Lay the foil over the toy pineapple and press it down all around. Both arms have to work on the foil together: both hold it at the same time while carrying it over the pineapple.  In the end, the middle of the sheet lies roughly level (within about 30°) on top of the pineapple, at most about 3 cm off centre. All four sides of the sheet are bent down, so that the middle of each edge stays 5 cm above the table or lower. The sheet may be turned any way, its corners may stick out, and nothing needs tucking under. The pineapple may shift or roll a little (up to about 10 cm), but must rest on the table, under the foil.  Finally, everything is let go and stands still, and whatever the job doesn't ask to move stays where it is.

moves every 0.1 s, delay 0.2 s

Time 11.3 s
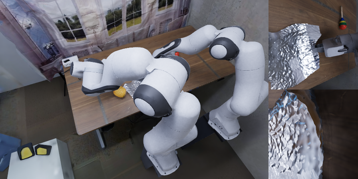C559 R533746424455580461561560552046e610618387 L470685386570564532558423527059e519592309

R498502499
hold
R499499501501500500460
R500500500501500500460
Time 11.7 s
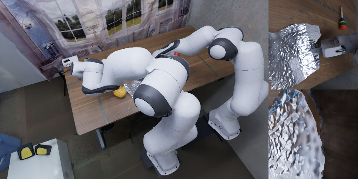C559 R532747424455580461561560552046e609619387 L470685386570564532558423527059e519592309

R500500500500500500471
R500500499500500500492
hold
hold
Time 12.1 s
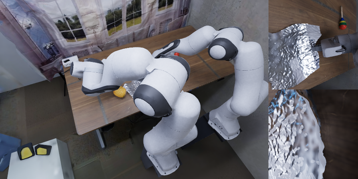C559 R532747424454580461561560552002e609619387 L470685386570564532558423527059e519592309

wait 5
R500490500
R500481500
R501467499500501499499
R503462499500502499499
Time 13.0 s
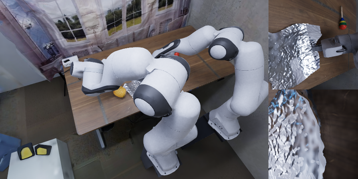C559 R532745424454580461561560552002e610617386 L470685386570564532558423527059e519592309

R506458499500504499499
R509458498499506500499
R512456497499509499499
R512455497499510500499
